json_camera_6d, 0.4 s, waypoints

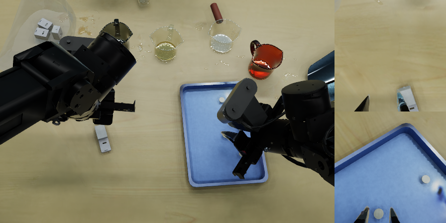R 116 34 725, -60 -7 80, 56 -75 35, 20. L -147 -5 692, -15 8 99, 99 8 14, 28. Camera 711, 4 -40 -92
{"right": {"position": [0.116, 0.034, 0.725], "rotation": [-0.572, -0.660, -0.487, 0.561, -0.748, 0.354], "gripper": 0.020}, "left": {"position": [-0.147, -0.005, 0.692], "rotation": [0.071, -0.994, 0.087, 0.987, 0.083, 0.139], "gripper": 0.028}}

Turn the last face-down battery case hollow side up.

{"right": {"position": [0.116, 0.034, 0.725], "rotation": [-0.573, -0.660, -0.486, 0.561, -0.748, 0.355], "gripper": 0.020}, "left": {"position": [-0.108, 0.052, 0.689], "rotation": [0.447, -0.895, 0.009, 0.874, 0.438, 0.210], "gripper": 0.028}}
